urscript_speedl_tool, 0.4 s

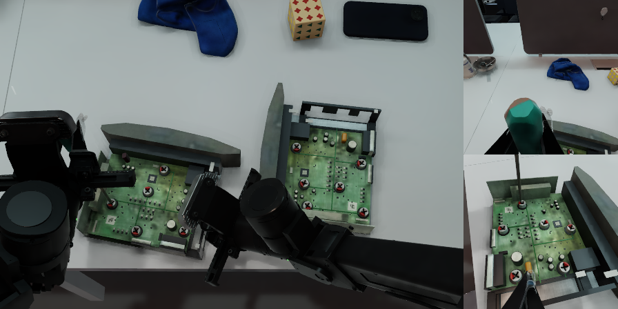R -72 784 218, -77 55 33, 39 -1 92, 0. L -209 581 268, -3 30 95, 100 1 3, 19. Camera 847, -2 93 38, 100 2 0

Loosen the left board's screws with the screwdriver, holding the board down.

speedl(in_tool([0.001, 0.000, 0.000, 0.00, 0.01, 0.00]), a=5) # right
rq_move(255) # right
speedl(in_tool([0.001, 0.001, -0.001, 0.00, 0.00, 0.00]), a=5) # left
rq_move(255) # left
